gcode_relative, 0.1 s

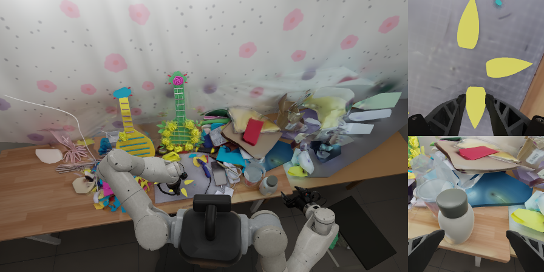R 253 -410 155, 75 31 -58, 38 -93 0, 82. L 305 209 23, 1 0 -100, -89 -45 0, 24. Camera -153 11 1331, 53 2 -85, 3 -100 -1

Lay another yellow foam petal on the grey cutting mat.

T2 G91 G1 X0.1 Y0.1 Z7.2 A0.0 B0.0 C0.0 S16.5
